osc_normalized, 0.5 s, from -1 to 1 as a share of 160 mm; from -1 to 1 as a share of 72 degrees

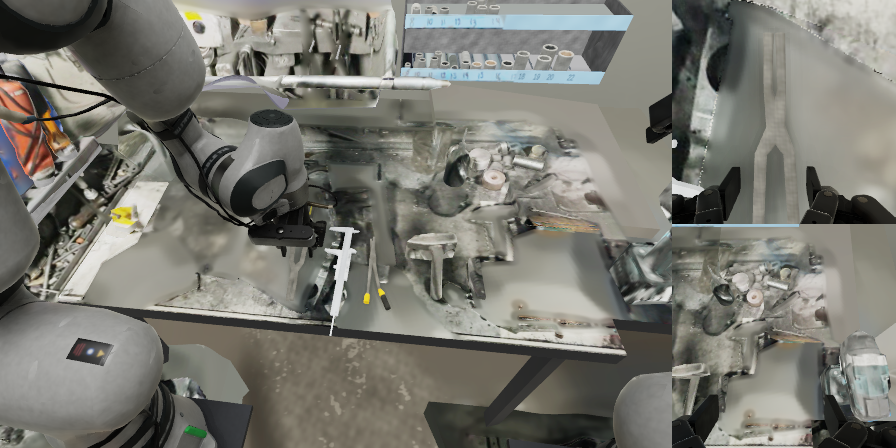R 355 -376 391, 48 1 -88, 0 -100 -1, 89. L 402 187 17, -1 0 -100, -5 100 0, 58. Camera -103 2 704, 65 12 -75, 13 -99 -4

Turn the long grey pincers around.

[0.000, 0.000, 0.000, 0.000, 0.000, 0.000, -0.99, 0.005, -0.001, -0.007, -0.004, 0.002, 0.002, 0.99]
